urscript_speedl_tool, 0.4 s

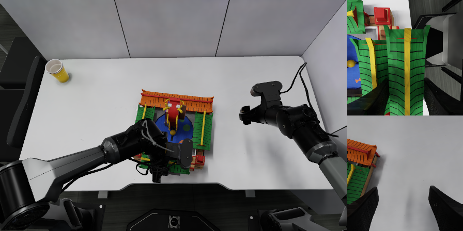R 246 649 318, -8 85 52, 99 -1 16, 72. L -39 694 161, 11 99 -5, -13 -4 -99, 48. Camera 852, -2 91 42, 100 2 0

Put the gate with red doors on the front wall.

speedl(in_tool([0.000, 0.000, 0.000, 0.00, 0.00, 0.00]), a=5) # right
rq_move(71) # right
speedl(in_tool([-0.004, -0.001, 0.026, 0.00, 0.00, 0.00]), a=5) # left
rq_move(243) # left
